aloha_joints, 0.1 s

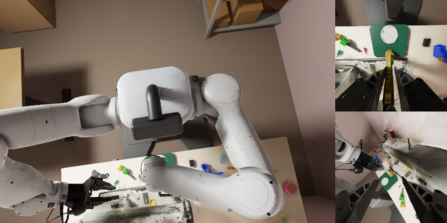R joints -102 59 50 -125 113 -22 56, 280 -226 261, 25 76 -60, 72 -56 -41, 60. L joints -25 -84 32 -122 -5 20 -55, 274 -34 131, 25 0 -97, 2 100 0, 23. Camera 113 18 1047, -16 2 -99, 14 99 0
[-0.438, -1.468, 0.564, -2.131, -0.095, 0.358, -0.964, 0.28, -1.781, 1.035, 0.872, -2.176, 1.973, -0.389, 0.975, 0.73]

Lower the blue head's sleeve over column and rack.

[-0.470, -1.448, 0.527, -2.157, -0.123, 0.349, -0.989, 0.29, -1.781, 1.035, 0.872, -2.176, 1.973, -0.389, 0.975, 0.73]
